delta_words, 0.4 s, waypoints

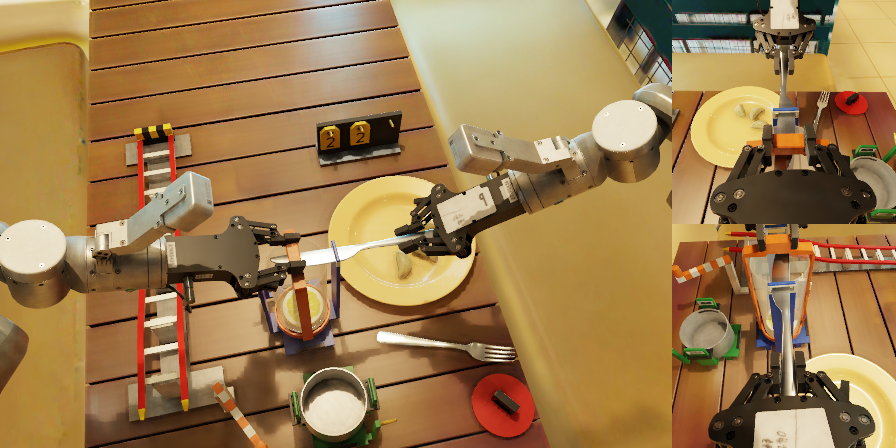R 88 610 329, -85 50 -17, -19 0 98, 13. L -53 587 297, 93 29 21, 22 0 -98, 28. Camera 809, 0 87 50, 100 0 0

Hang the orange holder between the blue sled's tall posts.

R left 16 up 1 near 5 tipaway 0 close 13 L right 0 tipaway 0 close 28
